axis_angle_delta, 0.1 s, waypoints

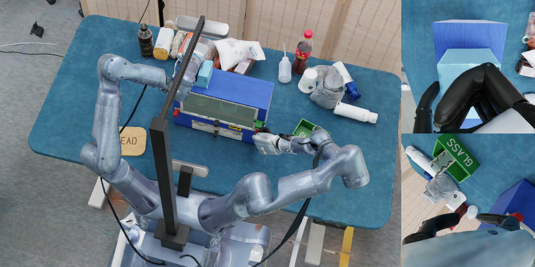R 371 -238 178, 73 -26 -63, -22 79 -58, 24, tips -2 95 116, -15 118 145, -20 78 90, -37 80 83, -54 81 72. L 480 78 321, 0 -11 -99, 100 -1 0, 83, tips 4 79 140, 18 147 152, 19 79 82, 36 83 73, 54 83 67. Camera -562 -215 1787, 47 13 -87, 26 -96 0

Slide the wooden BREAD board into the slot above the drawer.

right position: 0.0 0.0 0.0; rotation: 0.71 0.67 -0.23 0.4; gripper: 3.1; thumb: 0.0 0.0 -0.1; index: 0.0 -0.1 0.0; little: 0.0 0.0 0.0
left position: 0.0 0.1 2.3; rotation: -0.74 0.55 0.38 0.7; gripper: 8.9; thumb: 0.0 0.1 -0.1; index: 0.0 -0.1 0.0; ring: 0.0 0.0 0.0; little: 0.0 0.0 0.0
